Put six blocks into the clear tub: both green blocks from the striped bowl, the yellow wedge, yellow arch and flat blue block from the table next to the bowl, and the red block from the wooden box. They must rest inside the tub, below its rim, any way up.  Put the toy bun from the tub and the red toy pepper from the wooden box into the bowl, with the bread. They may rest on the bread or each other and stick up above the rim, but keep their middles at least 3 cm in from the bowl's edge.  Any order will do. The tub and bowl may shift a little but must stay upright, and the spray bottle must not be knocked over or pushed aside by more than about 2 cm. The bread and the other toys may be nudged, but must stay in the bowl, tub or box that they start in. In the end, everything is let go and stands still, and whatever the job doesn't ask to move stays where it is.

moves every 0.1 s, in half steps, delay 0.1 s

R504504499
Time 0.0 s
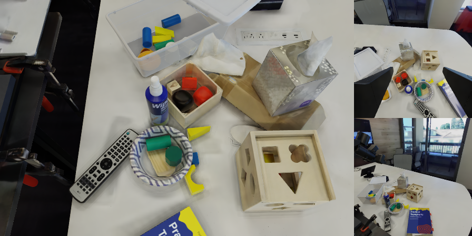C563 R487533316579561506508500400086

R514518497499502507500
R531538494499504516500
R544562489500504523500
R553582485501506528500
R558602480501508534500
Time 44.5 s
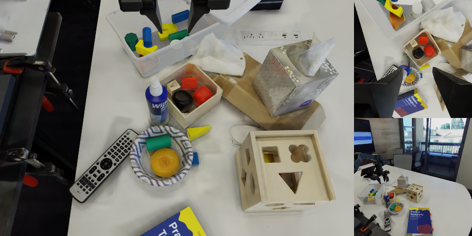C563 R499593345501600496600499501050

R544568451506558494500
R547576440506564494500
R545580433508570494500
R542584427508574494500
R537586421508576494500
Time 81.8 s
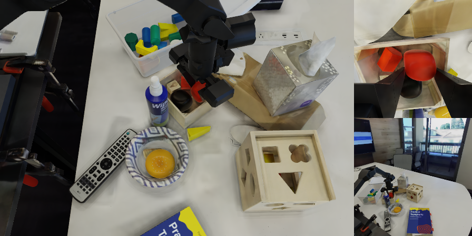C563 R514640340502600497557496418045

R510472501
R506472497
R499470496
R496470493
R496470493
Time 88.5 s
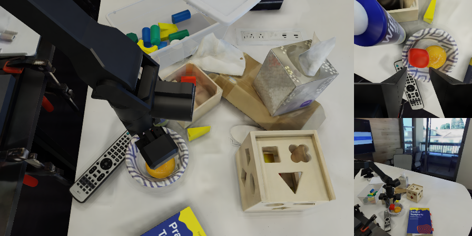C563 R483627304504600509557505418034

R500500500500502500507
hold
hold
hold
hold
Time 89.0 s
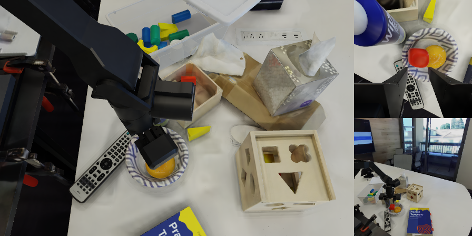C563 R483627304504600509556505418035

R507494501
R523478505499504504500
R544454512496510504500
R554436516494514506500
R548430519494512506500
R540436519494510506500
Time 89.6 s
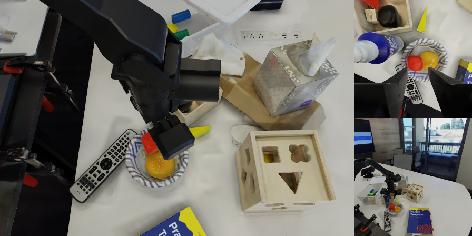C563 R491618306501600505551504414035

R523458514496508504500
R510482507
hold
hold
hold
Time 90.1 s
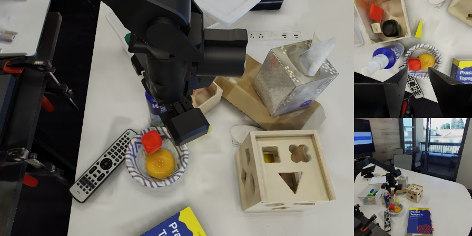C563 R496610308499600503547503412035

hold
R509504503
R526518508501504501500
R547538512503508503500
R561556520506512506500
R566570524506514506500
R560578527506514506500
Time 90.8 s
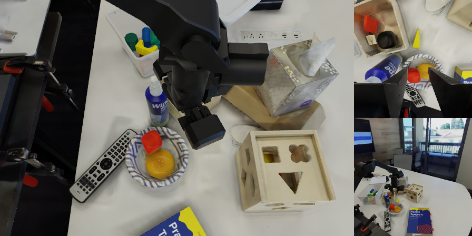C563 R505619311497600505541506409035

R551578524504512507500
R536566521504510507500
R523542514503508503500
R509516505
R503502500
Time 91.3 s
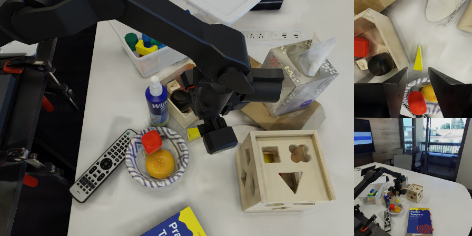C563 R514635316493599509533511406035

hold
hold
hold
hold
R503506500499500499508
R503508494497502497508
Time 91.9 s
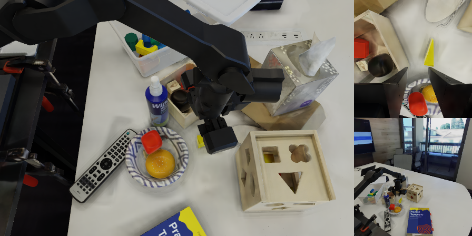C563 R514635316493599509532511406037

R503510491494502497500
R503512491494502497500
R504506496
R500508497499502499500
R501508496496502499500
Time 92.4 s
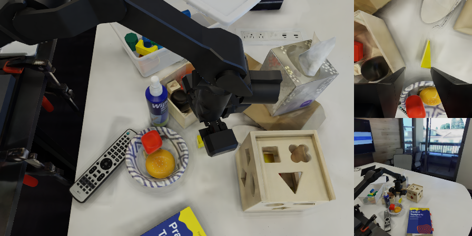C563 R515637314495600506531507405044

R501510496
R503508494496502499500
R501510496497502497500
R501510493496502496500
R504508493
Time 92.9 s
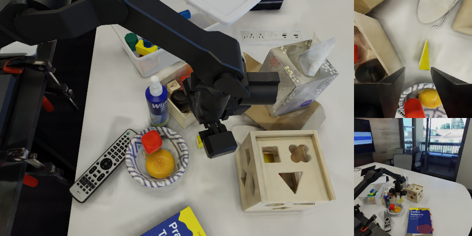C563 R516639313497600503530504405044

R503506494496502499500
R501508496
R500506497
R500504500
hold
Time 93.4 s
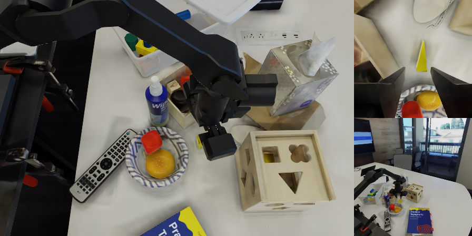C563 R516640312498600501529501404044

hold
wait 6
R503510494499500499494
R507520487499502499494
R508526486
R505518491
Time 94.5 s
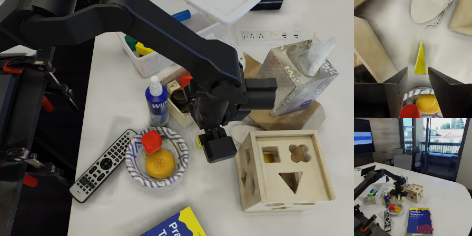C563 R517643311499600500528501404036

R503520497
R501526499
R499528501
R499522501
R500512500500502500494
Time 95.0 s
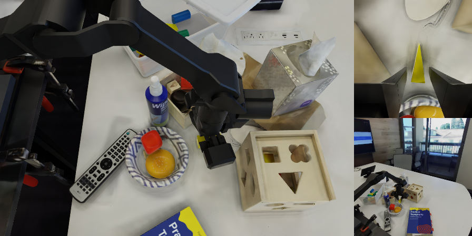C563 R517649310499600500528500404037

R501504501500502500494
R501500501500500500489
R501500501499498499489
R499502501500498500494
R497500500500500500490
